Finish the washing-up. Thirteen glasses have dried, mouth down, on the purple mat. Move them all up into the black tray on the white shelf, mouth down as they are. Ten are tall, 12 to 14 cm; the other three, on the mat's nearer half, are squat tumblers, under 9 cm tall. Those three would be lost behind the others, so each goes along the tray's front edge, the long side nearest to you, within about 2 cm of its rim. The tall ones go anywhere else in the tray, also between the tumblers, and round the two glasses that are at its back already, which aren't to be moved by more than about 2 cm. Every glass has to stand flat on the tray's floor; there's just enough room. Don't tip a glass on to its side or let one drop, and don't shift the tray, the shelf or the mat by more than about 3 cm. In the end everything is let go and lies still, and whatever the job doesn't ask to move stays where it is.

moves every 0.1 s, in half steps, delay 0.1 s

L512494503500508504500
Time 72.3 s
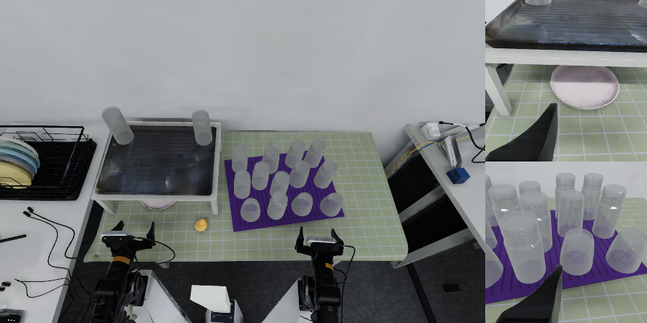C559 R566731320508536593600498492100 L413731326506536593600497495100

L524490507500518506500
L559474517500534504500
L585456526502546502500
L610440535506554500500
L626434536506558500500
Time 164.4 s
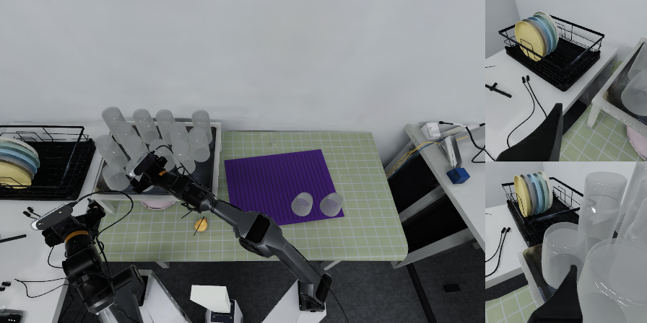C559 R412706365420537548552500586076 L381688321447546572581500559091

R539466472
R570446461
R596438452500502498500
R622458450500502496508
R638478456498502496508
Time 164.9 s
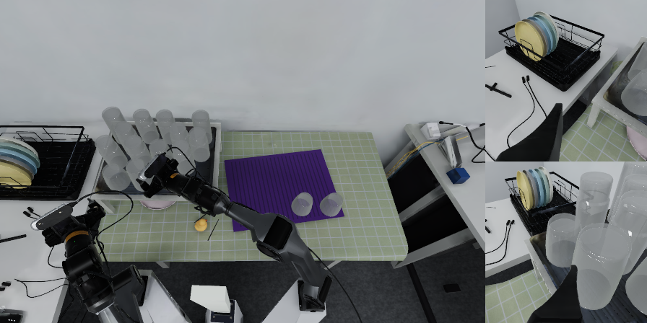C559 R428697357422541547552500585080 L381688321447546572581500559091

R647506465498504494516
R651524473496508494512
R649538479496512494507
R647546483496514492500
R646552487496516492500
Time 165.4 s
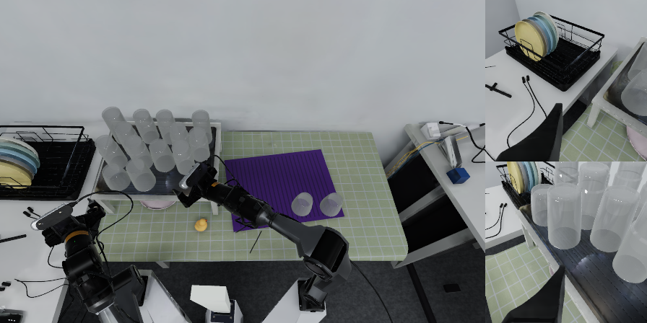C559 R458699351427545550557500582096 L381688321447546572581500559091

R646556489494518492500
R644560491494522492500
R644562491494526492500
R644564493492528492500
R644566495492532492500
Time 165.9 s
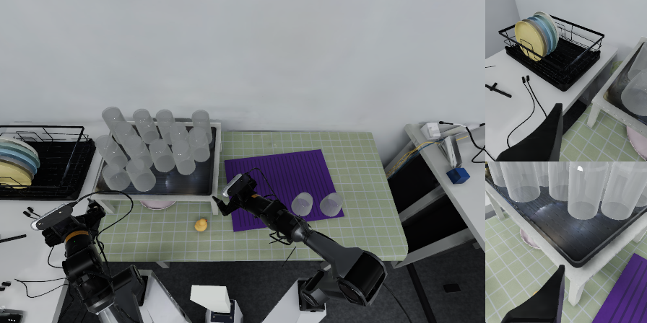C559 R490710348438552559569500572096 L381688321447546572581500559091

R644568497492534492500
R644570497492538494500
R644570497492542494500
R644572497492544496500
R644572497494548496500
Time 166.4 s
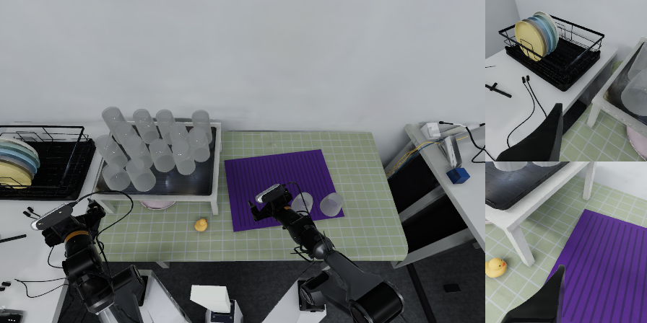C559 R522724348459558570586500550096 L381688321447546572581500559091

R642572497494550496500
R640570498496552498500
R638566498496552498500
R618558499496546500500
R600554499496540500500
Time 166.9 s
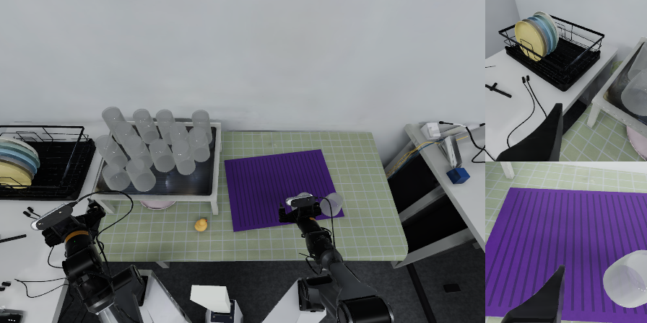C559 R552737347488561579599500515096 L381688321447546572581500559091

R568542499498528500500
R546532498498518500500
R524520497498508500500
R510514496
R502514496
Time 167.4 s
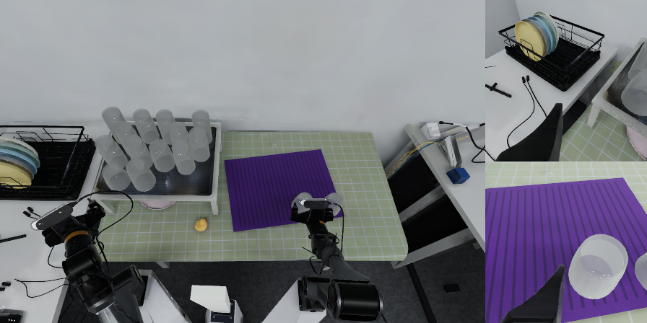C559 R565742347502560580600500498096 L381688321447546572581500559091

R500514496
R500514496
R498514494
R498510496
R498506498
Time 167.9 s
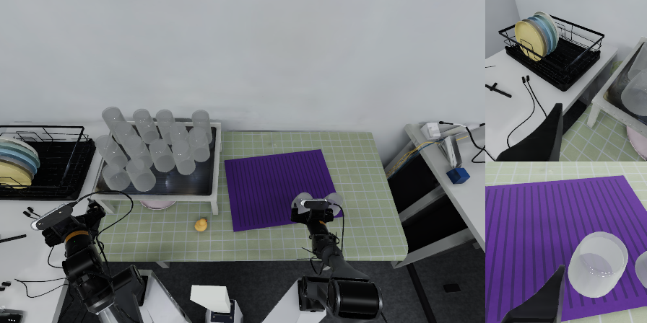C559 R565744347502561579600500498096 L381688321447546572581500559091

hold
hold
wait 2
R500508508
R499516516
R498532534
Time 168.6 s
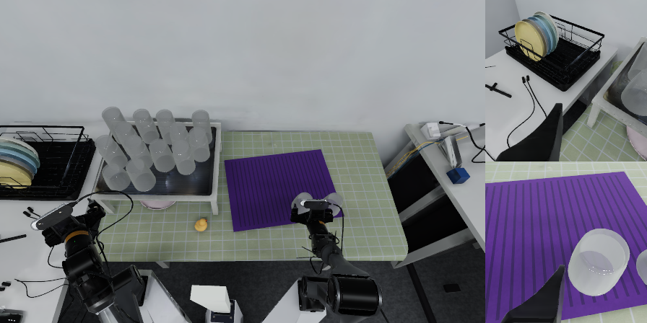C559 R565746348502562578600501497096 L381688321447546572581500559091

R496542550502498500500
R499536554
R499524554506498498500
R498514544506498500500
R500510536506498500500
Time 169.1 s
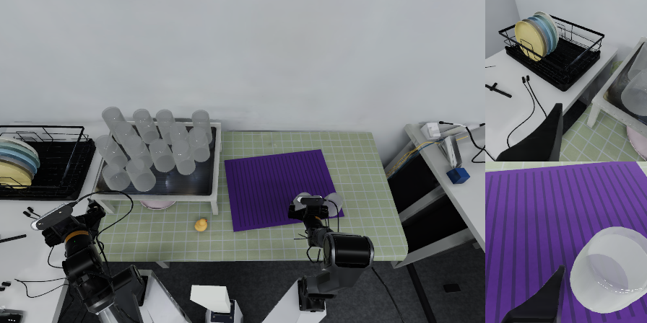C559 R565755354501564577600501498096 L381688321447546572581500559091

R499506526
R499502522
R497496518504498500460
R499494514504498500460
R497492512504498500469
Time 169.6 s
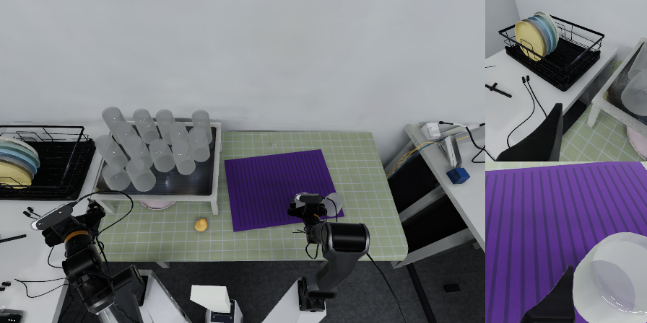C559 R565757357501563578600501498077 L381688321447546572581500559091

R496492510502498500480
R496494510502498500480
R498494510502498500480
R498474508
R500454508504500500490
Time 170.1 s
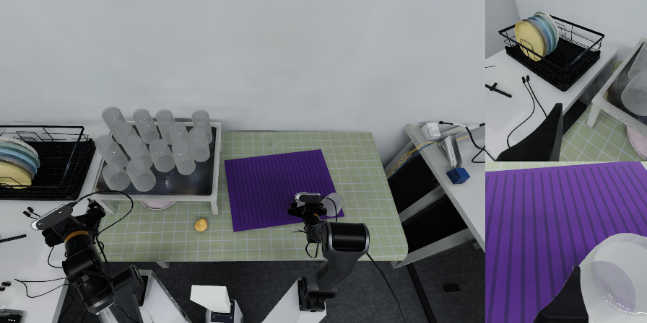C559 R565757358501563578600500498072 L381688321447546572581500559091

R502438506
R502430508
R502448508
R502468506
R502482506
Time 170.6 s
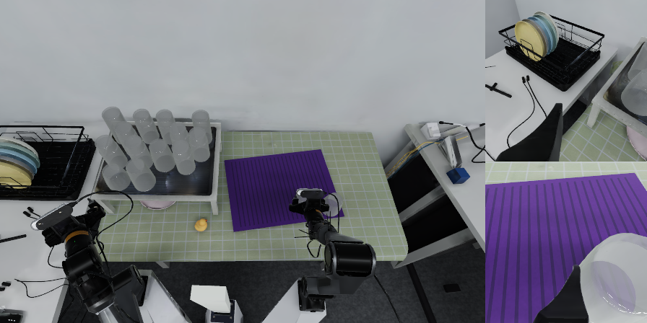C559 R564749358501563577600500499072 L381688321447546572581500559091

R502482508
R502482508506500500490
R502482508506500500490
R490476504506498500490
R478472499504494500490
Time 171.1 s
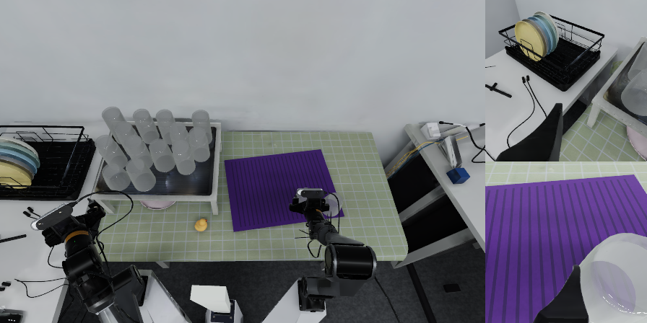C559 R564748358500563578600500499072 L381688321447546572581500559091

R449454488502482500490
R423438480500472498490
R399424471498464498490
R384418465498458498490
R376418462498454500490
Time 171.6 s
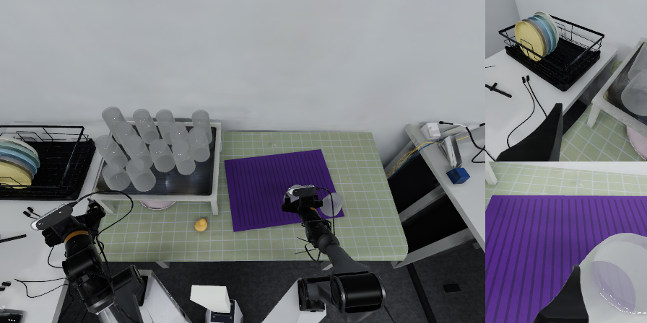C559 R551736355488561578599500516072 L381688321447546572581500559091

R372420460498452500490
R368424460498450500490
R368426460500450498490
R364430462500452498490
R364434462500452500490
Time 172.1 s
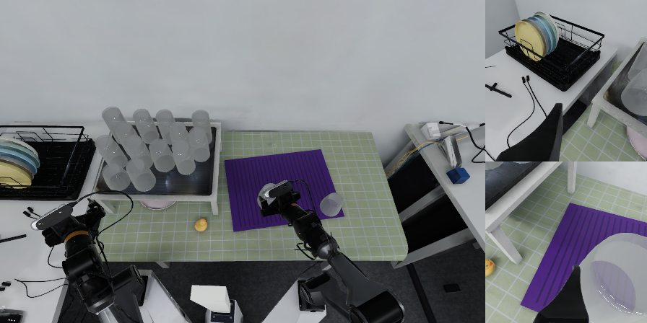C559 R523719348461562568587501549072 L381688321447546572581500559091

R360440466500456500490
R356450467500458498490
R352458471498464498490
R353464475498472498490
R355474483498482498490
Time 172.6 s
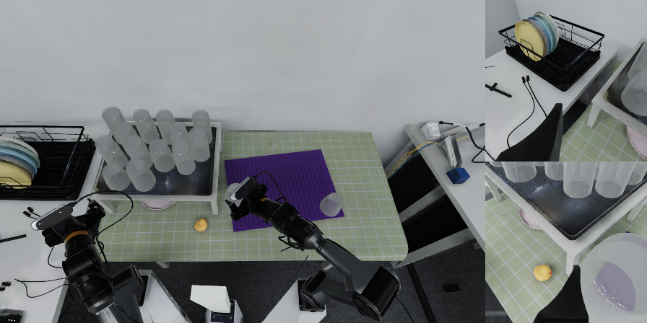C559 R493706341442561554568500573072 L381688321447546572581500559091

R357480487500490500490
R376490498500504500490
R392496503500514500490
R408500512498528500490
R419502516498540500490
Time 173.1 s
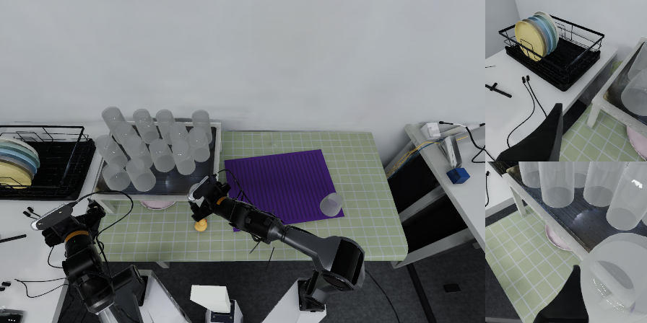C559 R465703340441562552567501575072 L381688321447546572581500559091

R413506530498548500490
R406508542500554500490
R413512566502546498490
R424516582502538498490
R446514585502526496490
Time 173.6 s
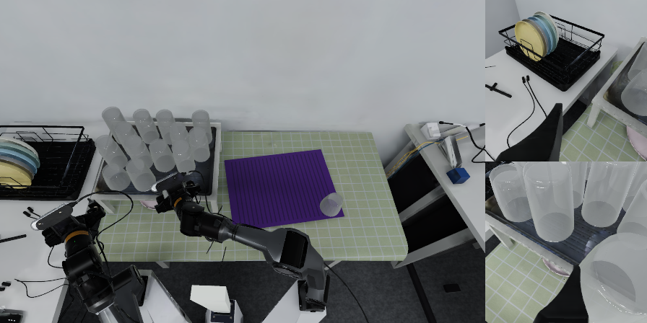C559 R444706348458562567586503551072 L381688321447546572581500559091

R466510588502520496490
R485508567502514494490
R494504546502508494490
R501502524500504494490
R504500510
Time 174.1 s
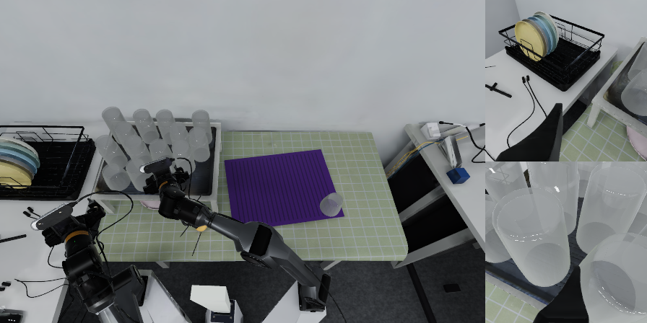C559 R436708362467561572591502540072 L381688321447546572581500559091

R504500502
R506498500
R506498500
R506498502
R504498502
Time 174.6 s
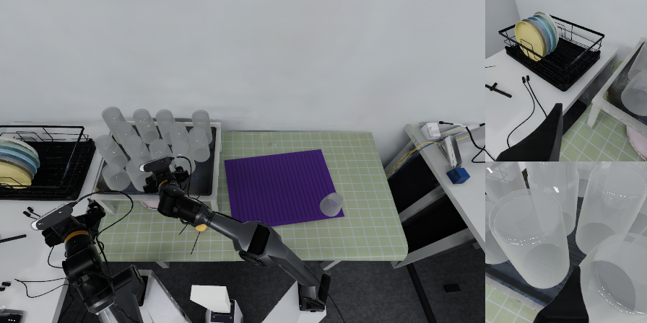C559 R436708363468562571592502540072 L381688321447546572581500559091

hold
hold
hold
hold
R496510508
R493516514500498500490
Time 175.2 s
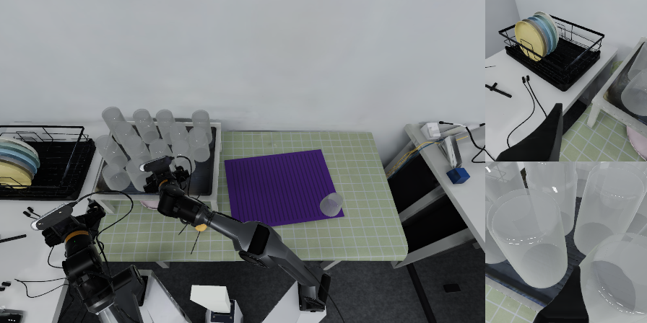C559 R436708363468562571592501540072 L381688321447546572581500559091

R491532512500500500490
R488542507498504500490
R490542504
R494540502500506502490
R496528502
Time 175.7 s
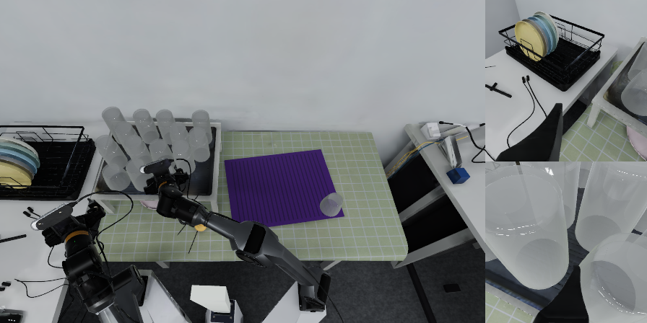C559 R435715364470564571592500538072 L381688321447546572581500559091

R496518502502504502490
R496512500500502502514
R498510498500502500509
R498510498500500500505
R498512498
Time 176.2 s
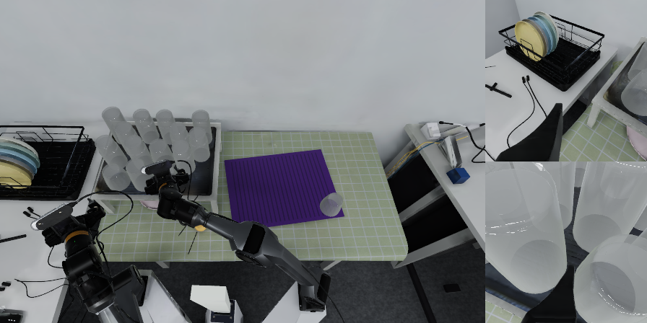C559 R436716365471562573593500536081 L381688321447546572581500559091

R498514496
R498514496
R504508490
R505500484
R511480469498496498500
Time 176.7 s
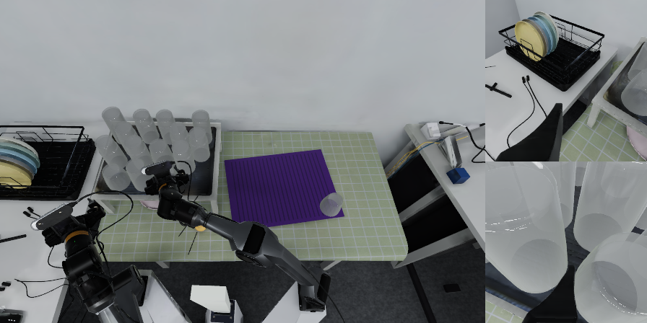C559 R436717365471563573593501536080 L381688321447546572581500559091

R516458457
R539444442500490500500
R563442433498486498500
R585458442500476498500
R596470454500470500500
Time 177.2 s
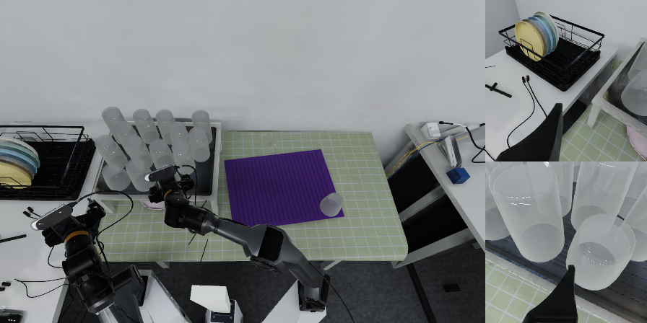C559 R443709354467564570591500542080 L381688321447546572581500559091

R597490465500458500508
R595500476502448500508
R589508482502450500511
R583512482502458500507
R599518483500472500505
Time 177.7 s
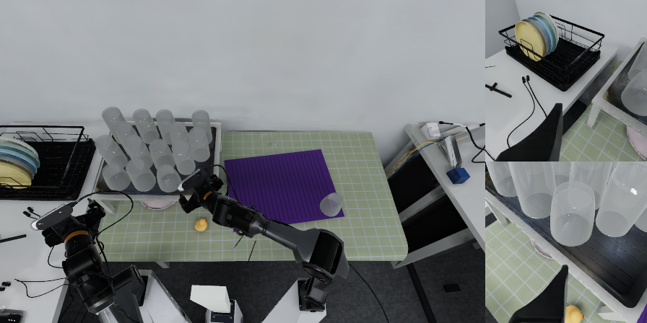C559 R464706347448564557574500568092 L381688321447546572581500559091

R618526487500484500500
R636532490498496500500
R642536493498506500500
R644538495498516500500
R642542499500524500500
